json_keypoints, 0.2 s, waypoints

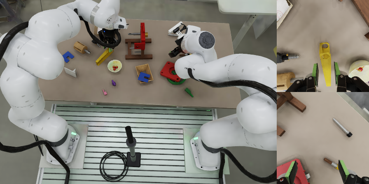R 475 -220 109, 48 17 -86, 62 -76 19, 88. L 494 179 55, -21 14 -97, -58 -82 0, 39. Camera -204 -17 1076, 38 0 -92, 4 -100 1
{"right": {"points": [417.5, -240.8, 212.3, 441.3, -179.2, 98.6, 508.1, -261.0, 119.1]}, "left": {"points": [519.0, 161.8, 171.4, 477.0, 155.1, 55.4, 511.0, 203.1, 55.2]}}

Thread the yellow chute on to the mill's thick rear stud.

{"left": {"points": [517.5, 162.7, 166.8, 475.8, 156.2, 50.7, 509.6, 203.9, 50.6]}}
